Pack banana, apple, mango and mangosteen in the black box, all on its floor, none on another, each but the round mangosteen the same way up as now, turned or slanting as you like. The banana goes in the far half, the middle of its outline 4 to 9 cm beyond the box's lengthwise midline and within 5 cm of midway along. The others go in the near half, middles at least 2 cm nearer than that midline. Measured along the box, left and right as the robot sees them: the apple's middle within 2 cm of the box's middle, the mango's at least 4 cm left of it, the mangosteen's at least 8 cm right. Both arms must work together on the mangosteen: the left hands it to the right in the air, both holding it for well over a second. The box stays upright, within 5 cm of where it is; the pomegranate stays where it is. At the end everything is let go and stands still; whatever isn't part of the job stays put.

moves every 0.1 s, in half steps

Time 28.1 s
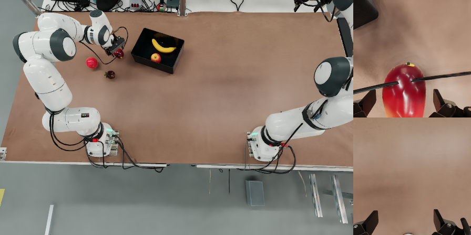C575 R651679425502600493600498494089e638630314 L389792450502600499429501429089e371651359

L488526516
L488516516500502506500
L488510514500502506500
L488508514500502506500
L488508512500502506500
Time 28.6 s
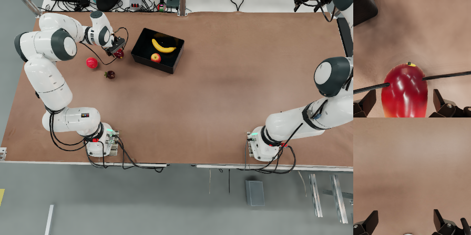C575 R651679425502600493600498494089e638630314 L388793451503600500430502429089e371652360

L488508512500502506500
L490506510500502506460
L494504506500502506460
L500498502500500504460
L502494500500500502460
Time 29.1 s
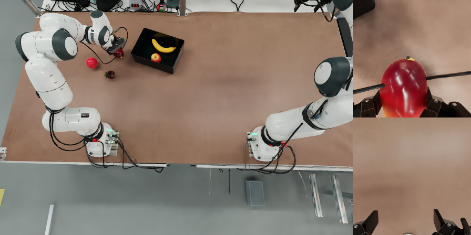C575 R651679425502600493600498494089e638630314 L387794452501600500428501430065e371653361

L502480498498500502460
L500464498498500502460
L500424496498500502460
L500386492
L502362486
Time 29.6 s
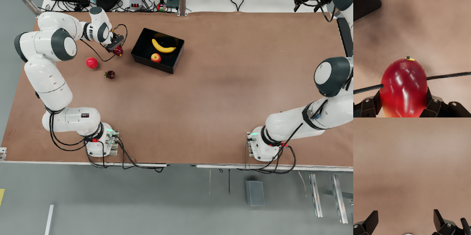C575 R651679425502600493600498494089e638630314 L386787455500600501428500430064e371651359

L504352482
L505378476
L507410474
L507450474
L507476474496498494490
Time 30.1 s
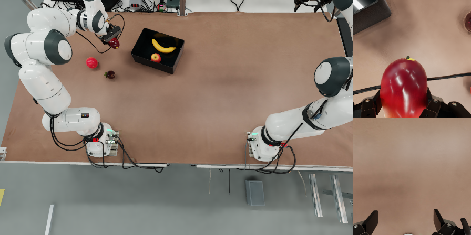C575 R651679425502600493600498494089e638630314 L386769455498600502428499431064e372644351

L509490474496498494490
L509492474496498494490
L509492474496498494490
L509492476496498494490
L505490478
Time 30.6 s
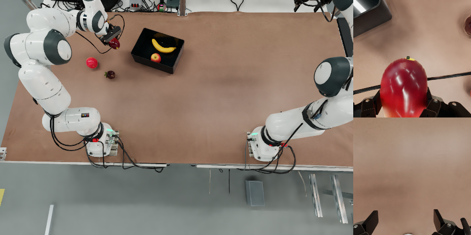C575 R651679425502600493600498494089e638630314 L387769454499600500429500430064e372643350

L502488482
L500488488
L500490492
L500496496
hold
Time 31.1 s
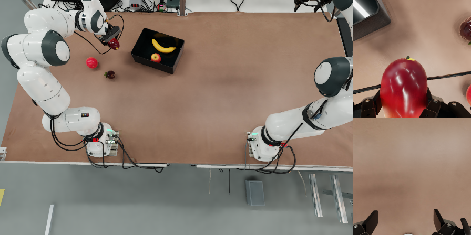C575 R651679425502600493600498494089e638630314 L387767452500600500429500430064e372642348

L500504502
L500504504
L500504506
L500504506
L500504506
L500504506
L500504506
L500504506
L512502504500494500490
L524500503500486500490
L560496501498466502490
L592492496498446502490
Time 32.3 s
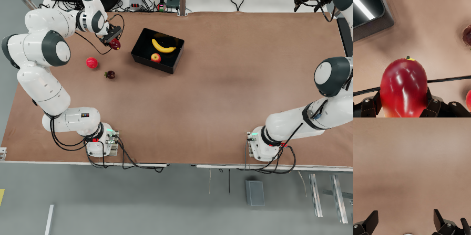C575 R651679425502600493600498494089e638630314 L390767451501600499435500424064e373642348

L626488493496430502490
L644484493496420502490
L648482493494412504490
L644484495494410504490
L638486499494410504490
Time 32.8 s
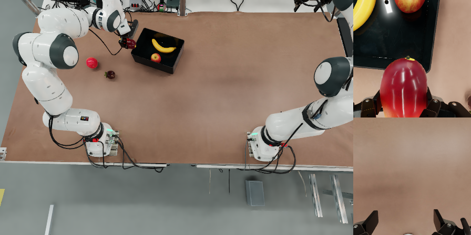C575 R651679425502600493600498494089e638630314 L418764447501600497479498402064e381642348

L634490503494412504490
L622502505494412504490
L614512505494412504490
L586554508496434504490
L562592511496458504490
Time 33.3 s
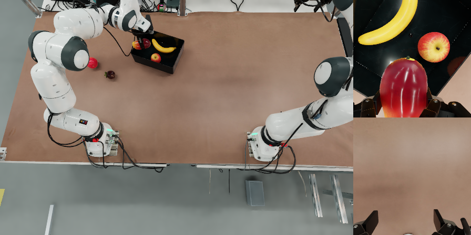C575 R651679425502600493600498494089e638630314 L440765445502600495527495404064e390646351

L532618513498478502490
L512628520500486502490
L501616524502490502490
L495598524502492502490
L499570522504494502490
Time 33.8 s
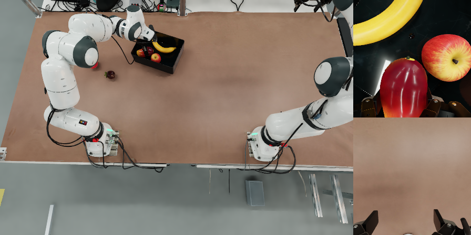C575 R651679425502600493600498494089e638630314 L441784445502600493532492406064e393655359

L503548522504494502490
L504532520504496502490
L506526518504496502490
L504518518506496502490
L504512516506496504490
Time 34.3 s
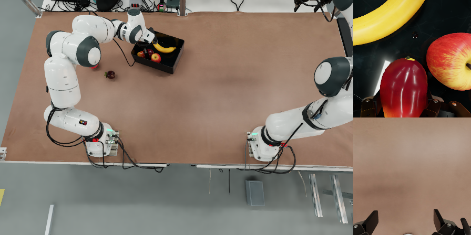C575 R651679425502600493600498494089e638630314 L441791445503600492533492406064e394658362

L504510516504496504490
L504508514504496504490
L504506514504496504490
L502508514504496504490
L502506512504498504516
L502506510504498504516
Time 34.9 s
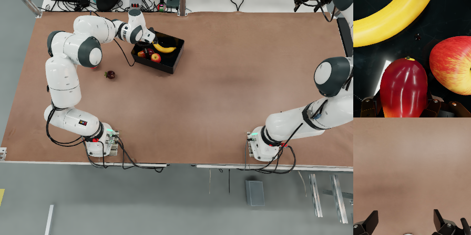C575 R651679425502600493600498494089e638630314 L442792446502600494535493406067e395659362

L500490508502500502516
L496472506502500502510
L494438504
L490410500
L478370485498508504500
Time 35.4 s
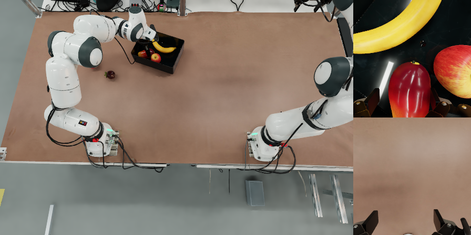C575 R651679425502600493600498494089e638630314 L443787450503600496535495406080e395657360

L465338471498516506500
L420362434498524506500
L380398401500532506500
L343450370498534506500
L320486350498534506500
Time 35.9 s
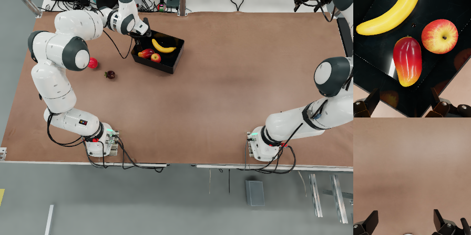C575 R651679425502600493600498494089e638630314 L430768443499600497524497403080e388644348

L318500346500532506500
L322504344502532506500
L326500346504534506505
L330498348504534504505
L339502354504534504505
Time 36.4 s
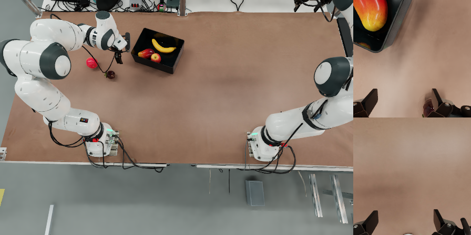C575 R651679425502600493600498494089e638630314 L400771422496600497507498400085e379633332

L347506360504534504500
L377526381504528504500
L404542400504520504500
L442546427502514502500
L467542449502512500500
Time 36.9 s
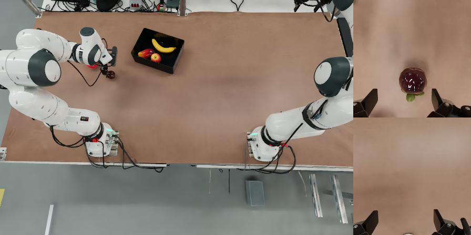C575 R651679425502600493600498494089e638630314 L381777408494600500497500400085e374630323

L483526466500510500500
L487516476500508500500
L490510480500508502500
L490506482500508502500
L490506480498506500500
